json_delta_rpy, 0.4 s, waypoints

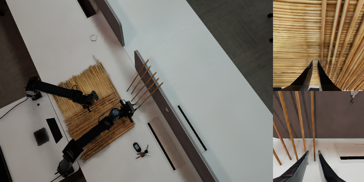R 613 -165 125, 94 0 -35, 0 -100 1, 25. L 315 46 32, -2 2 -100, 4 -100 -2, 12. Camera 542 -332 1303, 11 22 -97, 87 -49 -1

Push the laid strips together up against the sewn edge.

{"right": {"position": {"x": -0.1, "y": 0.0, "z": 0.1}, "rotation": {"roll": 0.0, "pitch": -0.1, "yaw": 0.0}, "grip": 0.30}, "left": {"position": {"x": -0.3, "y": -0.8, "z": -10.1}, "rotation": {"roll": 0.1, "pitch": -0.5, "yaw": -0.2}}}
